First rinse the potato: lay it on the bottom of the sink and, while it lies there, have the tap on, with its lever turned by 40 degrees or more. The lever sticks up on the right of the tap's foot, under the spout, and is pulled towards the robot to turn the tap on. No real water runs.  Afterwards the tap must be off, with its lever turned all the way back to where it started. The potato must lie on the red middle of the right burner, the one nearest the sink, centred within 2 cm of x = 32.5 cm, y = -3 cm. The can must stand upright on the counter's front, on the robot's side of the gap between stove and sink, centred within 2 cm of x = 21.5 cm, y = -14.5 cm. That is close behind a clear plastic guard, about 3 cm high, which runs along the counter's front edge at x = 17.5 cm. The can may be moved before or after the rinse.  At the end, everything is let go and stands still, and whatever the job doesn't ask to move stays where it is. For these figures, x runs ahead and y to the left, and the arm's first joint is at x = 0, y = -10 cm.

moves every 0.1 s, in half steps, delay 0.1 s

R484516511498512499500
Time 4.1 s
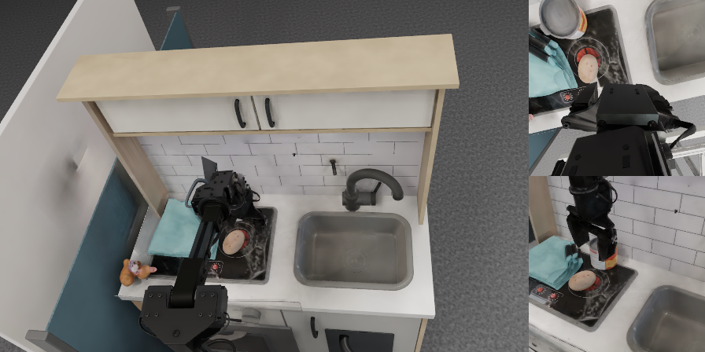C551 R456695378503600508407499538048

R474530519498522499500
R464544528496522498500
R462544532496524498500
R476528520499512497500
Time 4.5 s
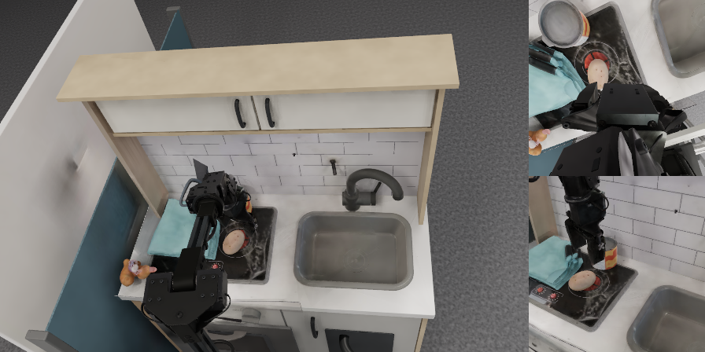C551 R450701381502600505416499555048

R485524515500508496500
R487524516500514496500
R487526516499512497500
R490520513501508498500
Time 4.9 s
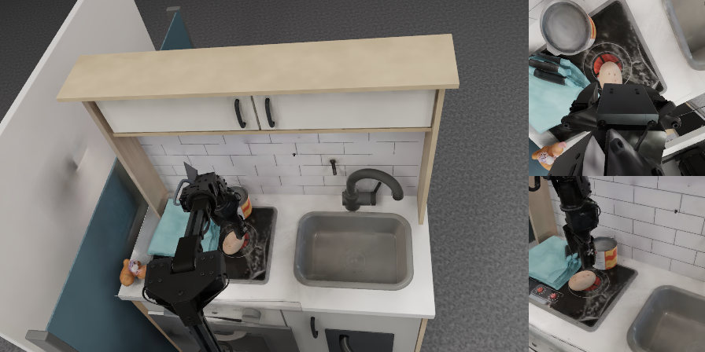C551 R445707385503600503423501564048

R499516508
R502516505
R506514502
R504512502502500496500
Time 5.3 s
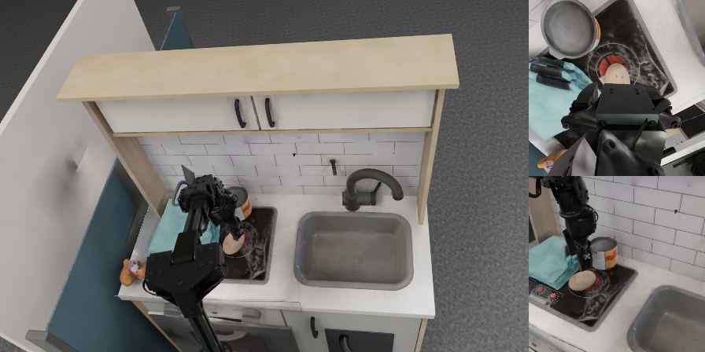C551 R443710387503600503425500566048

R504514500
R505516498
R507514499499500497500
R509508499
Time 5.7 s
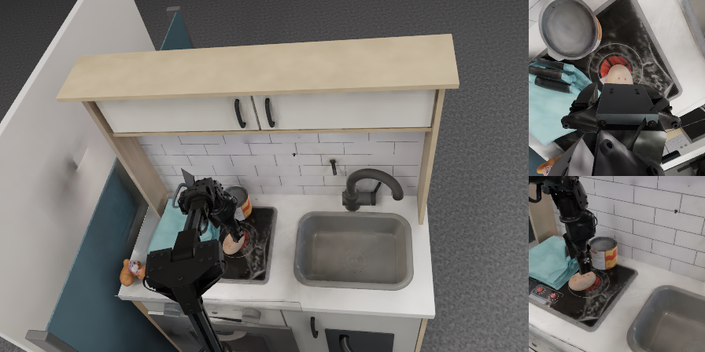C551 R443713387504600504425500567048

R507504499
R507500499
R509500499
R509500499
R507498499
R507500499
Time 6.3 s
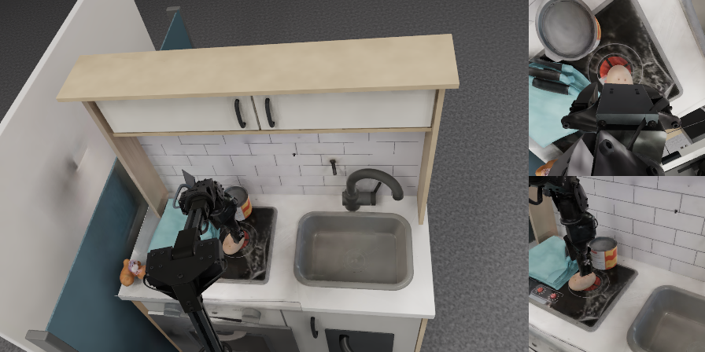C551 R443714387504600503425501567048

R504500500
hold
hold
R506518501
R511532500498500499500
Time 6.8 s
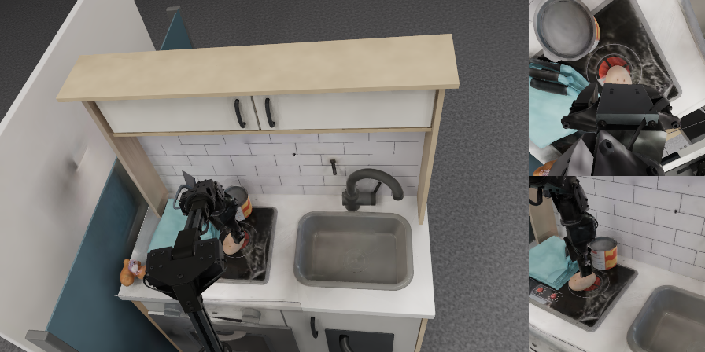C551 R443714387505600504425501566048

R512536498
R510528498
R507522499
R504520500
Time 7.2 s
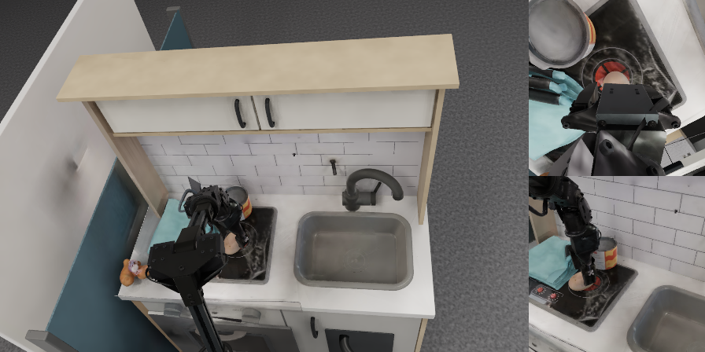C551 R444720387505600503426501567048

R505522498
R504520500
R505520498
R503516497
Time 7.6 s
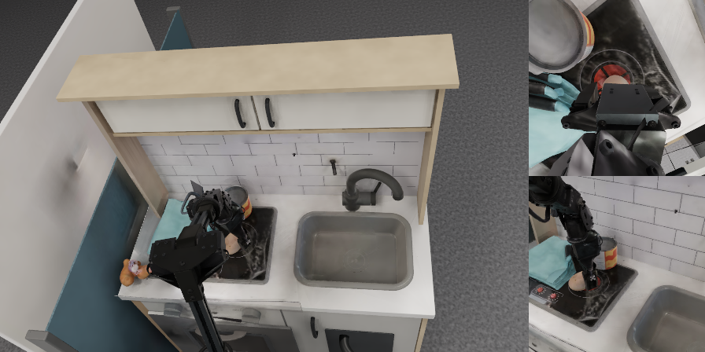C551 R445723387505600504426501567048

R503512499
R504514500
R503510499498500499461
R503506497496500498461
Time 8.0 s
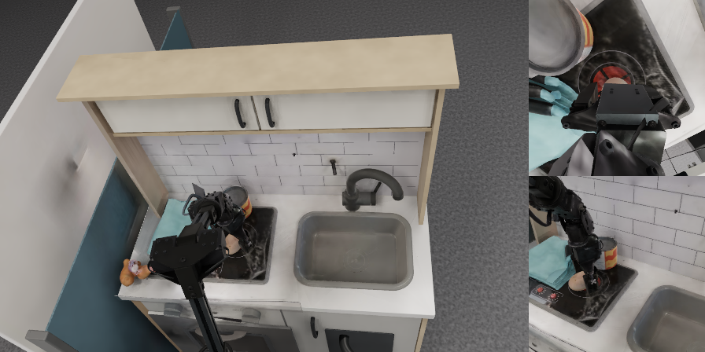C551 R445725387505600503425502567041

R503504499498500499476
R503502499498500499480
R503502499498502499480
R503502499498502499480
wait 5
R510468502502498501490
R519436502
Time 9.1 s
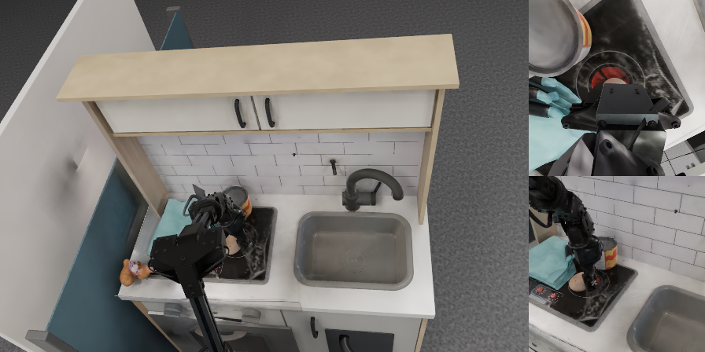C551 R445726387506600502425503566031

R546446500501498503490
R563464505505496504490
R574482499501500503490
R546488498
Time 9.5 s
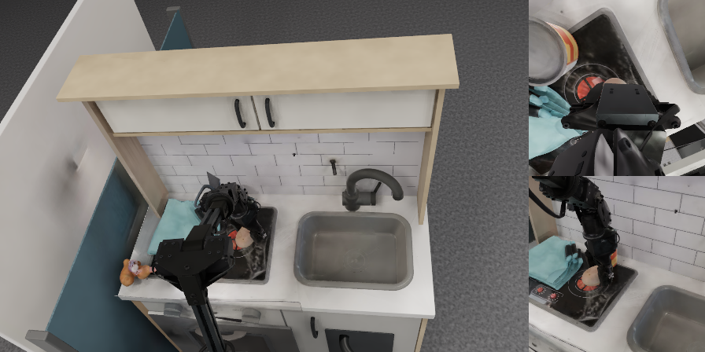C551 R455719387506600502421504562031

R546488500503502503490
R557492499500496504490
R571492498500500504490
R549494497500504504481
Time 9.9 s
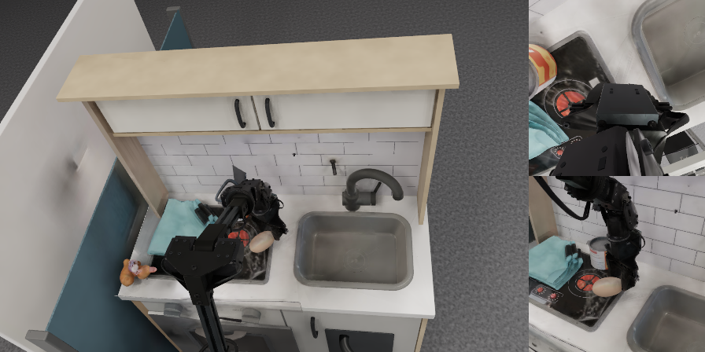C551 R467718387506600503419503559022

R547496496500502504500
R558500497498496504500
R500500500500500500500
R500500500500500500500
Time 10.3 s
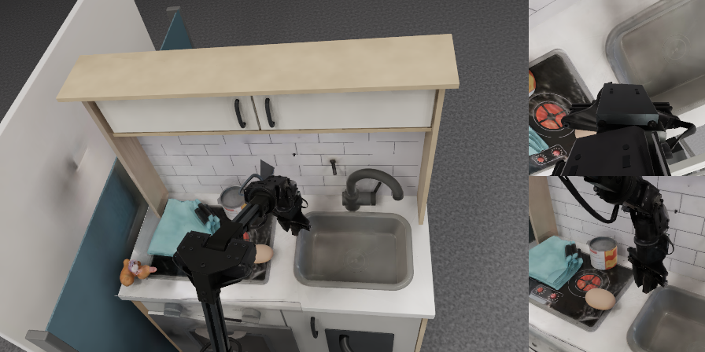C551 R478717387505600503419503558010

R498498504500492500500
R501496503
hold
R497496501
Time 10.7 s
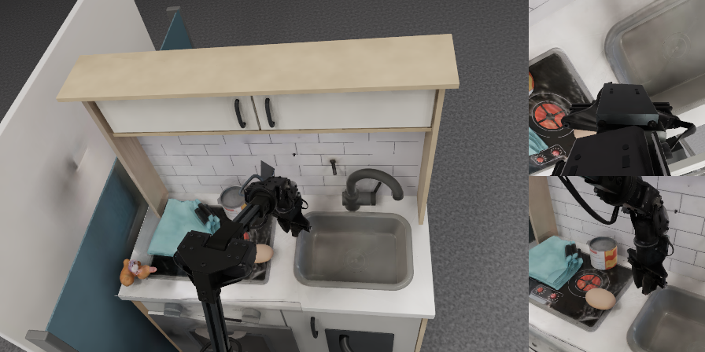C551 R477717387505600502418503557010

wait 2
R486492496501516503538
R477488492501530503538
R471488487501532503524
R465484485501532503506
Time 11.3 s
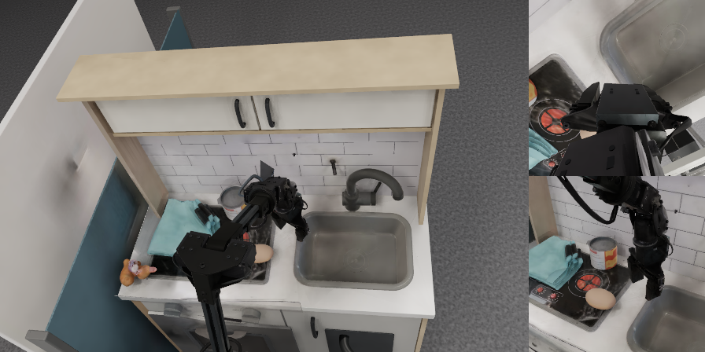C551 R476717386505600502427503568045

R462484486500532504500
R464486487500532504500
R462486486502532505500
R462484486502532505500
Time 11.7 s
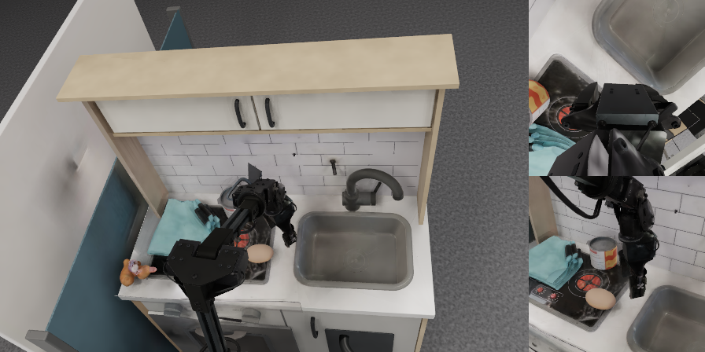C551 R471714383504600501447501585048

R463484484501532503500
R462484486501532503500
R462486486500530504500
R464486487502530505500
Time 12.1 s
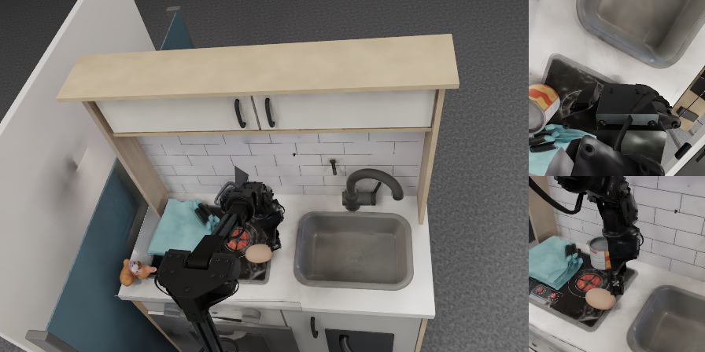C551 R465712381503600501470500595048

R474492489501518503500
R478496491501518503500
R476498490500528504500
R480498491500518504500
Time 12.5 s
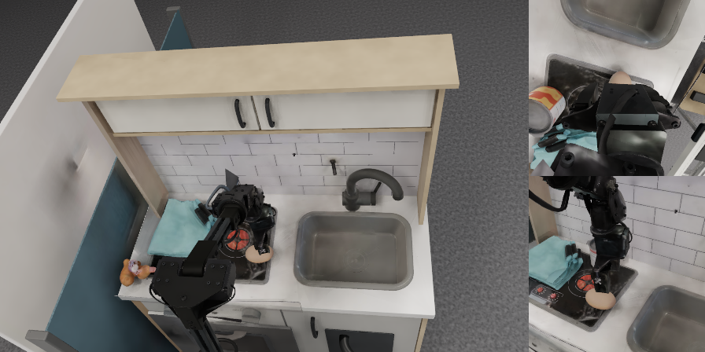C551 R461711379502600501489499599048

R485502496
R488510497
R488512497
R487514499501504503500
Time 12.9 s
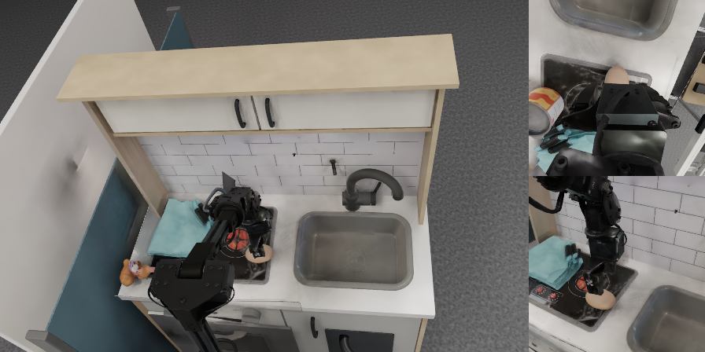C551 R459712378501600500493500600048

R487514499
R489510500
R491506501
R493504501
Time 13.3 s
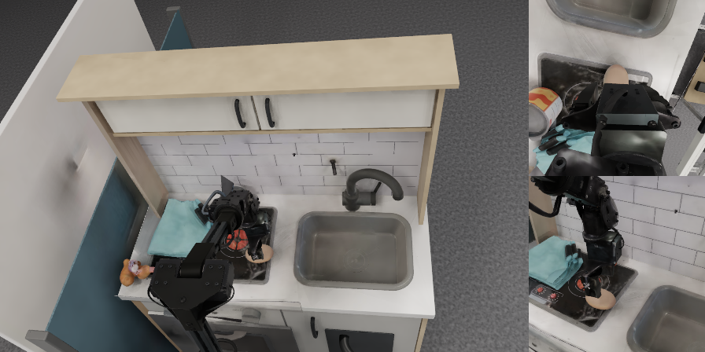C551 R459713377501600501495499600048

R493504501
R493502501
R496502500
hold
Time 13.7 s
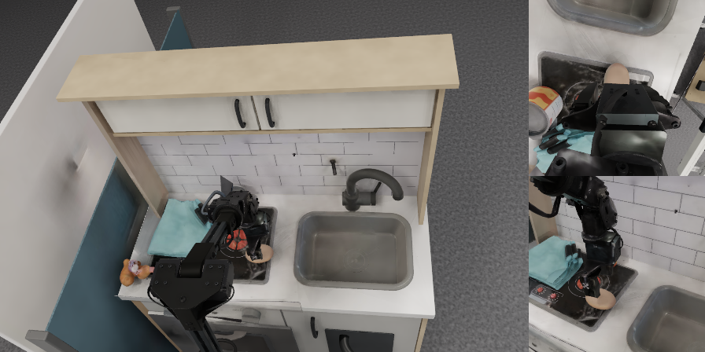C551 R458713378500600501495499600048

hold
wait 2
R498520499499500497500
R499536497
R500538496497496497500
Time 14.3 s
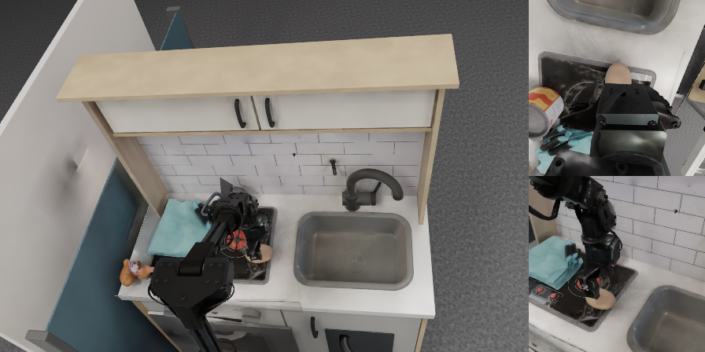C551 R458714378500600502496498600048

R502524496
R499520497
R503518499
R503518497
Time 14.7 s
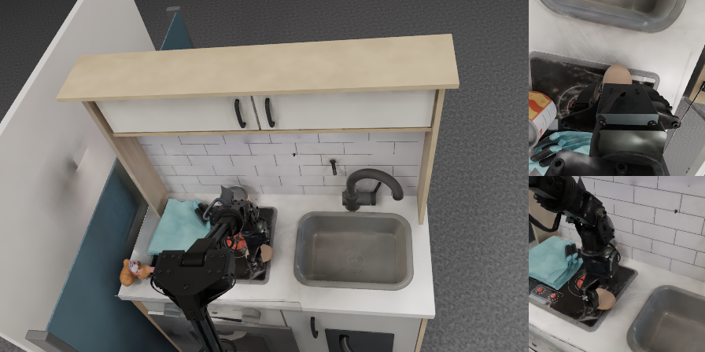C551 R457721378500600502496498600048

R503518499
R503516499
R503512497
R503510499
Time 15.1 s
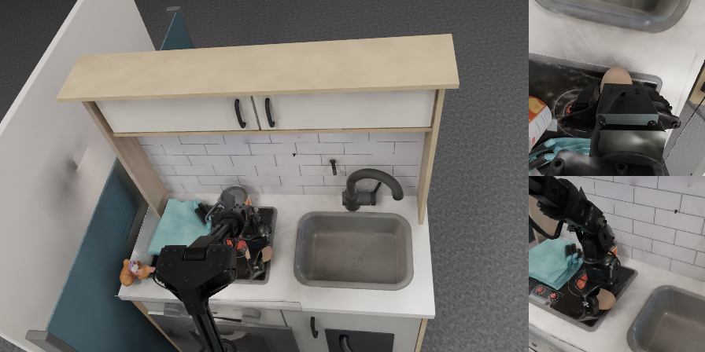C551 R457724377501600501496499600048

R502512501
R503508499498498499462
R503504499498498499462
R503500499501498498476
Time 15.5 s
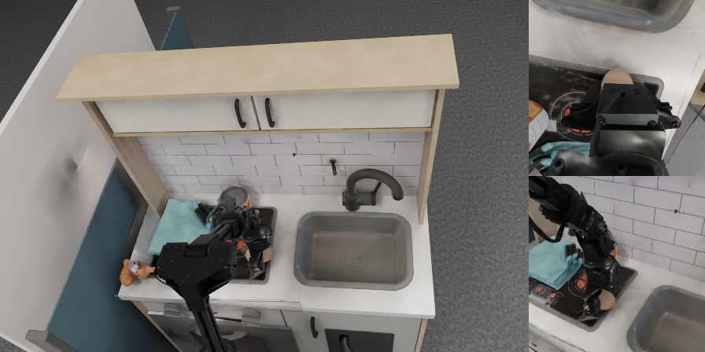C551 R457726377501600501496499600032

R503500499501500498480
R503500499498498499480
R503500499499498497480
hold
hold
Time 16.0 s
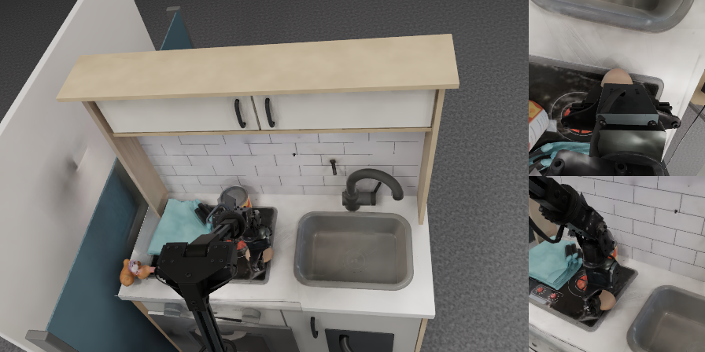C551 R457726377501600501496499600030

hold
hold
R512472503500502500490
R521442507
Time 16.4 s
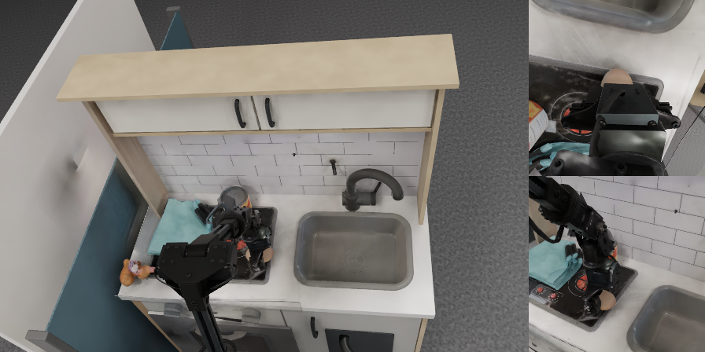C551 R457726377501600501495500600030

R544448510502490501490
R567462516506478501490
R559480506500486500490
R560490506500490500490
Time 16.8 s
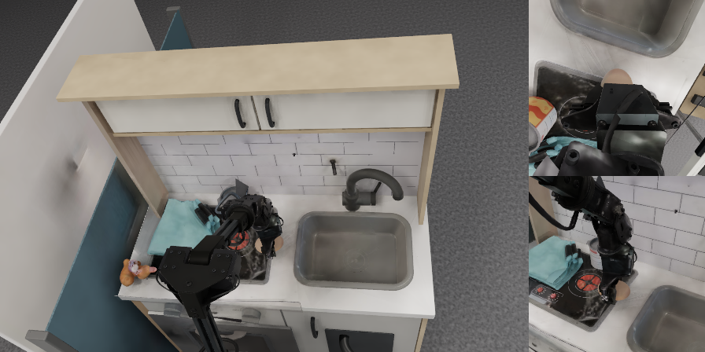C551 R465718379501600502484498599030

R570494510500480500490
R575498508497482501490
R576502505497486501490
R576502505497482501490
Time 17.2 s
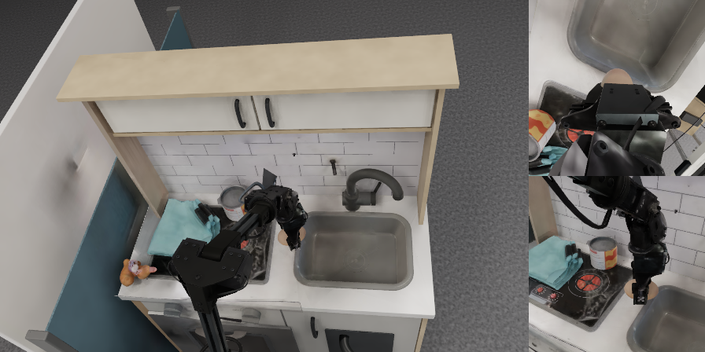C551 R478717382502600503468498595030

R574500506497482501490
R575508504497480501490
R575516504497476501490
R556514500497484503490
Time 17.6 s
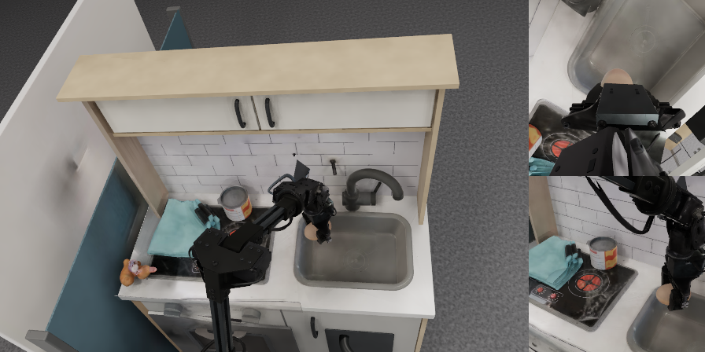C551 R490717384502600503453498588030

R540536498497484503490
R531556498497474501490
R520546498497482501490
R512544498498488499490
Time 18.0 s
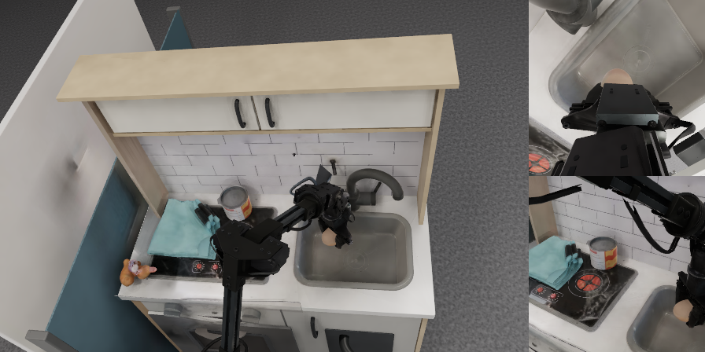C551 R498726383499600500438500578030

R508546501501484498490
R503548499500484500490
R501542498500488500490
R501534498499492502490
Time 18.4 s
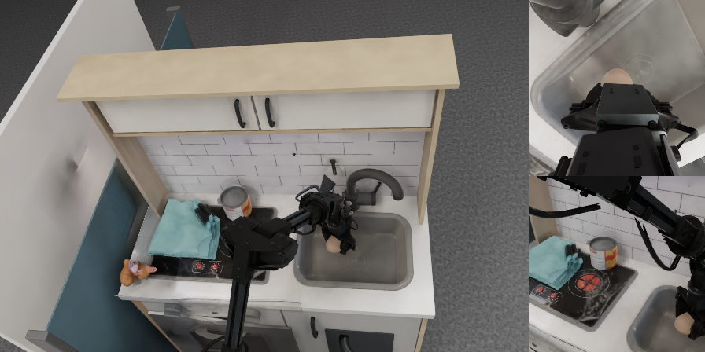C551 R500733384501600501431500572030

R501526498
R503522499
R504518500503498499490
R504516500
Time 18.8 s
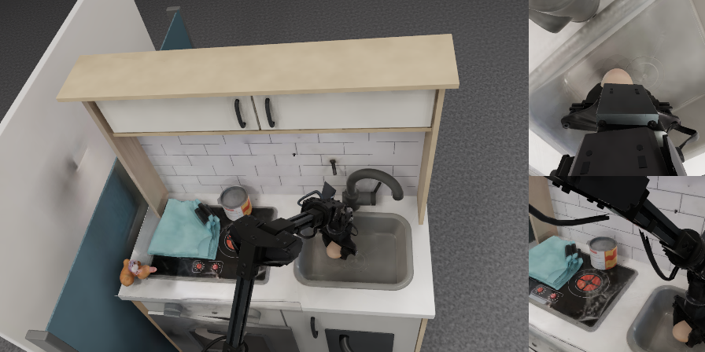C551 R499739384500600500428500569030

R503514499
R502514501
R503514499
R503508499500500500519
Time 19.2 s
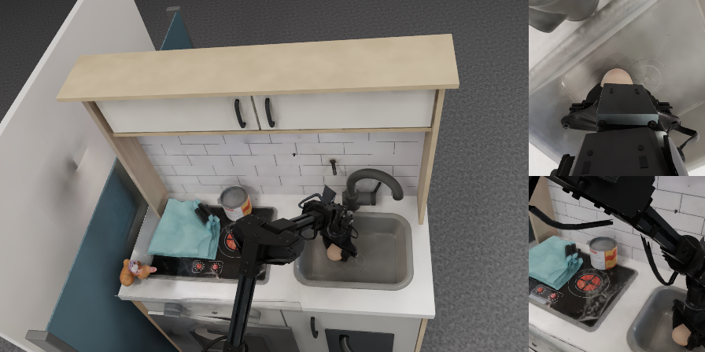C551 R499741384500600500428500569030

R502504501500500500519
R504502502500500500513
R504500502
hold
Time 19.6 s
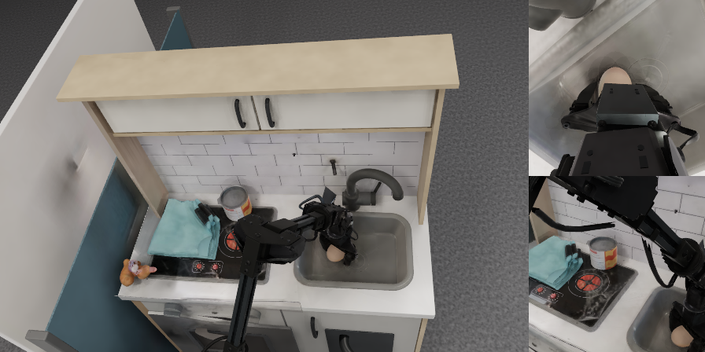C551 R499743384500600500427500569047

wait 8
R503468499
R504434500503500499500
R507432503512498498500
R512442507522496499500
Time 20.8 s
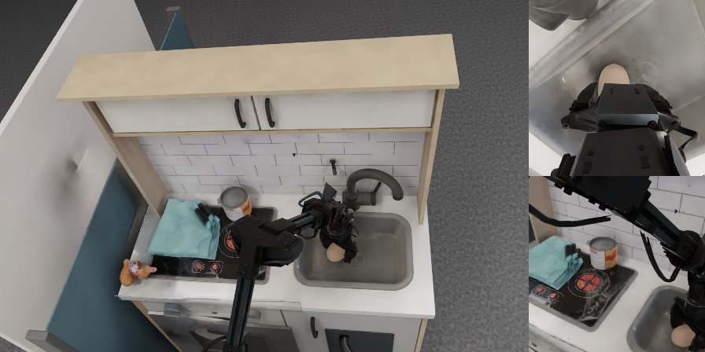C551 R500737384501600501426500567048

R513460506530496500500
R514468502535496500500
R517468501538496499496
R518468503539496500500
